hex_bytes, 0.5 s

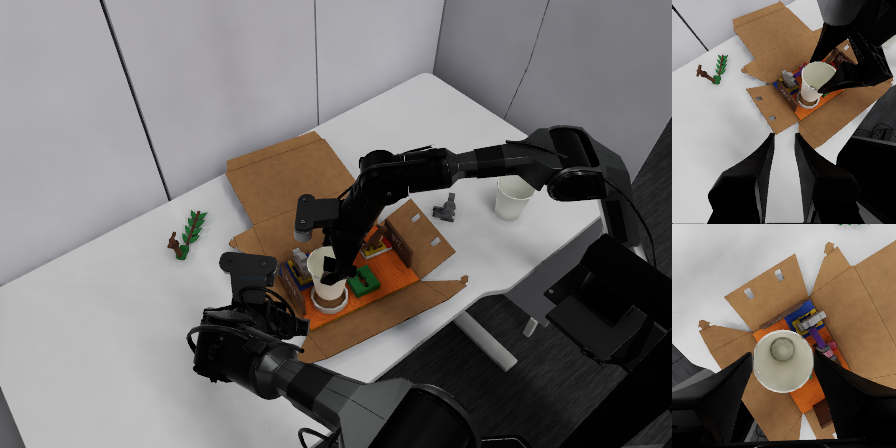R -10 751 553, -35 94 2, 5 0 100, 75. L -102 708 423, 8 77 63, 99 0 -13, 23. Camera 879, 0 76 64, 100 0 0

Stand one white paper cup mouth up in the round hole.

7FE7FC7F280080080043C800800800800800800C2D
